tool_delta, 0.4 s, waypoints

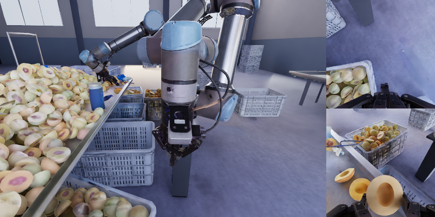R -379 299 1244, 43 74 51, 76 1 -64, 60. L 32 284 333, -1 100 -1, 86 1 -52, 0. Camera 804, 0 38 93, 100 -1 0

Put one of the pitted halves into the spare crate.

R503678470534499461499 L500500500
